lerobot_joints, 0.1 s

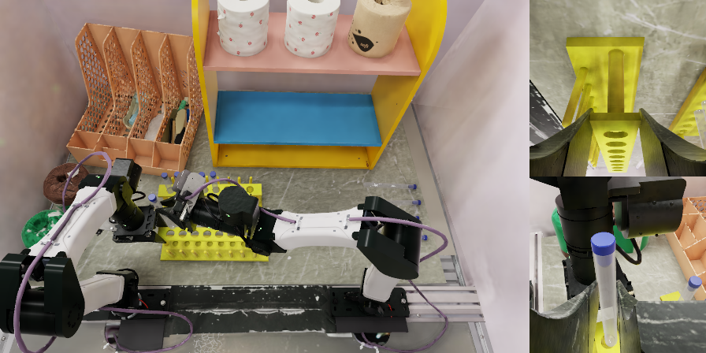R joints 72 98 58 40 -2 -1, 160 195 241, 29 96 1, 96 -29 2, 14. L joints -6 67 41 -64 7 -94, 162 234 78, -1 -13 -99, 100 -2 0, 37. Camera -187 2 942, 52 -4 -85, -2 -100 4
{"right_j1.pos": 72.0, "right_j2.pos": 98.0, "right_j3.pos": 57.9, "right_j4.pos": 40.1, "right_j5.pos": -1.7, "right_j6.pos": -0.9, "right_grip.pos": 15, "left_j1.pos": -5.9, "left_j2.pos": 66.8, "left_j3.pos": 41.2, "left_j4.pos": -63.8, "left_j5.pos": 7.3, "left_j6.pos": -93.8, "left_grip.pos": 41}

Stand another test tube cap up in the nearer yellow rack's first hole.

{"right_j1.pos": 73.0, "right_j2.pos": 102.1, "right_j3.pos": 54.8, "right_j4.pos": 54.9, "right_j5.pos": 0.8, "right_j6.pos": 0.4, "right_grip.pos": 0, "left_j1.pos": -5.9, "left_j2.pos": 66.8, "left_j3.pos": 41.2, "left_j4.pos": -63.8, "left_j5.pos": 7.3, "left_j6.pos": -93.8, "left_grip.pos": 20}
